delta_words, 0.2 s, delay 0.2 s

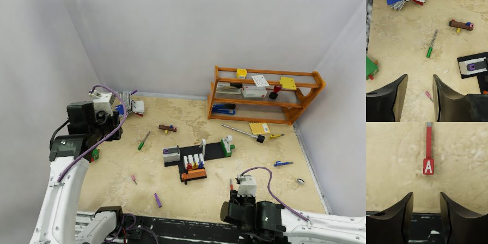R 225 755 170, 4 78 62, 100 -1 -4, 39. L -248 548 390, 7 60 80, 100 -5 -5, 36. Camera 819, 1 79 62, 100 -2 0

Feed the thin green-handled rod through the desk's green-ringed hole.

R right 3 up 9 away 8 tipaway 3 cw 2 open 1 L left 46 up 14 away 49 tipaway 12 cw 11 tipleft 1 open 1
